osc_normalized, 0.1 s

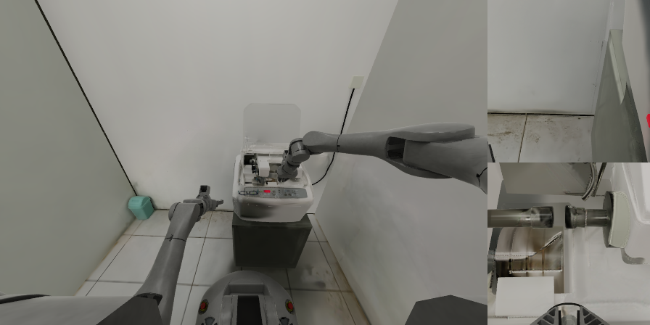R 575 -215 919, 50 -3 -86, -4 -100 1, 12. L 509 214 804, 75 -2 -66, -1 -100 2, 119. Base. Camera -115 25 1452, 86 0 -51, 0 -100 1

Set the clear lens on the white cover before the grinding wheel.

[0.039, 0.053, -0.012, 0.000, 0.001, 0.004, 0.90, 0.000, 0.000, 0.000, 0.000, 0.000, 0.000, -0.98, 0.000, 0.000, 0.000]
